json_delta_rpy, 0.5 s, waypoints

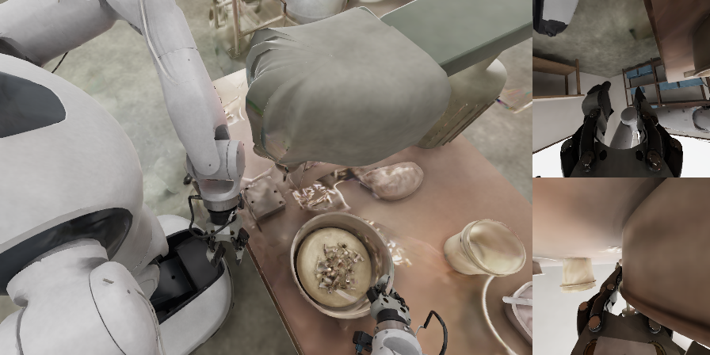R 437 -458 63, 60 39 -70, -46 88 10, 7. L 164 -206 117, -34 -55 -76, 77 -63 11, 35. Camera 175 -337 771, 25 35 -90, 82 -58 0

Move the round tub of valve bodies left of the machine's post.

{"right": {"position": {"x": -101.6, "y": 82.3, "z": -3.0}, "rotation": {"roll": 0.2, "pitch": 0.4, "yaw": 9.1}, "grip": 0.00}, "left": {"position": {"x": 0.1, "y": -0.1, "z": 0.0}, "grip": 0.28}}
